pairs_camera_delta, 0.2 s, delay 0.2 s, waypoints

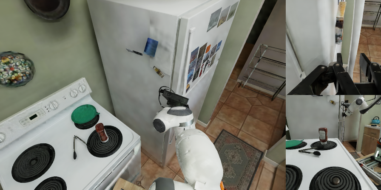R 245 43 971, 51 -28 81, 84 36 -40, 35. Camera 965, -2 -72 -70

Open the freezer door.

position x=+0 y=+1 z=-2 rotation rx=+0.2 ry=+0.3 rz=+0.5 grip=-35
